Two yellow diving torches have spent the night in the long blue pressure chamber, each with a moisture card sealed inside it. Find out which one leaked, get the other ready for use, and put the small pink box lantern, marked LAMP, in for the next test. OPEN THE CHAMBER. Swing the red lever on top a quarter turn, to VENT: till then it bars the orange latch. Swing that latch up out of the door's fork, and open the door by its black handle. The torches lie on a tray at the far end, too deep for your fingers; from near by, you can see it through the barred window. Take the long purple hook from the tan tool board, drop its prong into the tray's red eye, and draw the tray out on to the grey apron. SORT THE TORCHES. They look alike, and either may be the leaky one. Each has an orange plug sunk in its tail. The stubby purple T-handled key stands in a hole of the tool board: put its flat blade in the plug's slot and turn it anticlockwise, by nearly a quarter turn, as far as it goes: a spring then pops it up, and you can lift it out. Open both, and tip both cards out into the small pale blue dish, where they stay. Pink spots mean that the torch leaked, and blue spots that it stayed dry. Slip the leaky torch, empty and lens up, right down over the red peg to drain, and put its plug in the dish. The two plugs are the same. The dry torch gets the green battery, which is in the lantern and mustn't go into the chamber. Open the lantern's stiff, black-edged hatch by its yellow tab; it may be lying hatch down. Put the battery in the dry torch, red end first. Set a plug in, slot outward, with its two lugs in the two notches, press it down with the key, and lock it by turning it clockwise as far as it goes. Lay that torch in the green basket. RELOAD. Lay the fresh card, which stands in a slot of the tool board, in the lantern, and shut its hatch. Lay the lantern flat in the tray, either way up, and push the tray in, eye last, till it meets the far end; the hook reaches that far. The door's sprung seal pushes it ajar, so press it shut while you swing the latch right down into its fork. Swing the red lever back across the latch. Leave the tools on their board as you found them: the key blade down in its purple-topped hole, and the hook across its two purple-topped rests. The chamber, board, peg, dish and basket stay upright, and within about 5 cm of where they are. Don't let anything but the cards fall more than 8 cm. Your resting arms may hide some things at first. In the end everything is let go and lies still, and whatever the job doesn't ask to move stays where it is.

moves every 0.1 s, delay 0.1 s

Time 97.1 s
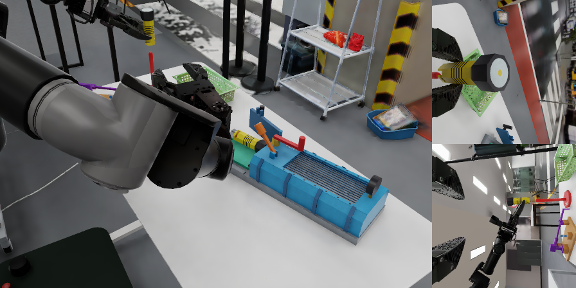C536 R470601473456491589410499456061e472569348 L444628582587549500500501400033e320555546

L500524497
L500525499
L500527499
L500532499
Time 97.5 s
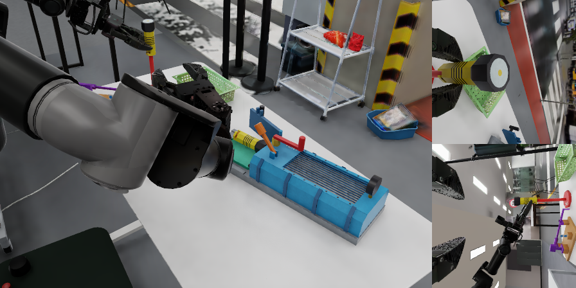C536 R470601473456491589410499456061e472569348 L444638581587549501500501400033e322561546

L500535499
L499532499
L499527499
L500519499
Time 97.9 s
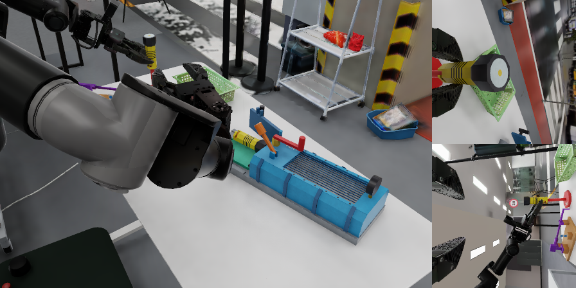C536 R470601473456491589410499456061e472569348 L444650581587549501500501400033e325569546

L500515499
L501507500500501500526
L500503499500501500526
L501500500500500500523
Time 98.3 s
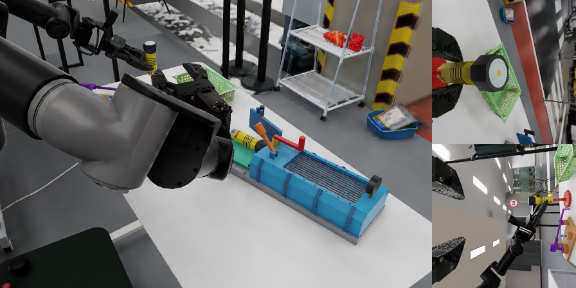C536 R470601473456491589410499456061e472569348 L444654581587550500499501400048e326573545

L501500500500500500510
hold
hold
hold
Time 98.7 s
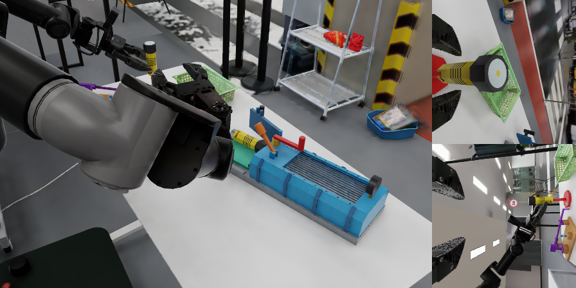C536 R470601473456491589410499456061e472568347 L444654581587550500499501400057e325572545

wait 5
R506506501491502506481 L486493500
R512512503483505511481 L473485499
R517513504476507516485 L461486496501500506481
R520517506470509521494 L457491488500501511481
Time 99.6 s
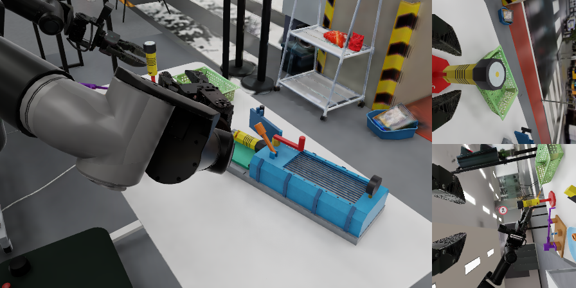C536 R474606474461503592410480463046e472564345 L437650581587550500500501400056e322565545

R523516507469511522500 L450497474501504524485
R524516507470512521500 L442505463503506535494
R525517508470514521500 L446498458504507537500
R528517508470517520500 L448497458503507537500
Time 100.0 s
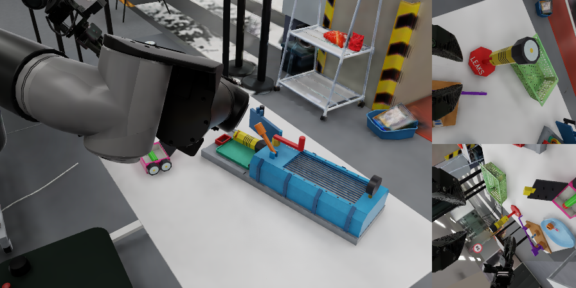C536 R485618476472539588424435505043e475555348 L411652569554584499494502400039e318542545

R528518508472520519500e511494528 L452496459503508535500
R518508505485513509500e505501515 L475496476502505519500e510497504
R516511505485514510500 L481499477501504516500e512515508
R511511502488511508500 L475502484502503517500
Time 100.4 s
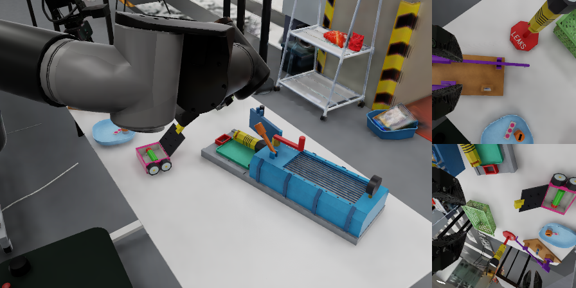C536 R493625478482561577446428544043e479552358 L394651558517599500486502401039e320542546

R515512505486515508500 L485499480500504513500
R523521503477526514500 L482500485501503513500
R525523506476530514500 L493500486500501507500
R526524505477532511500 L508498491
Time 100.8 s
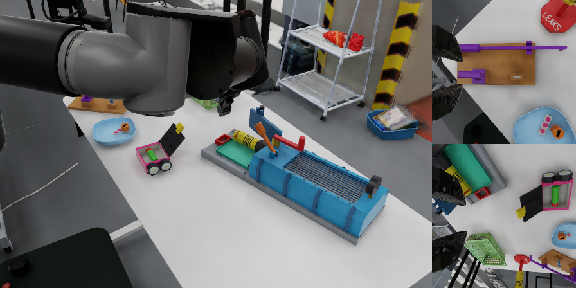C536 R502632480494578562479438576043e481552367 L386652551499600500482499402039e322558547

R522525504479534510500 L505497502
R520524506481535508500e502511534
R518524507482535505500e500514541 Le500492501
R519523509484536504500 Le500491501
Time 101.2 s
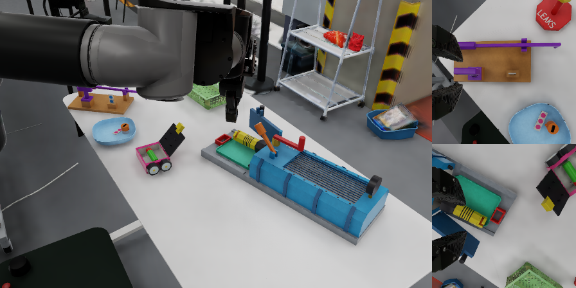C536 R513642481509592538525461589043e481554379 L388651551500600500482500402039e323561547

R518525508485534502500 L499499503
R520526507486532501500
R512526506492519501500
R508525504498507500500
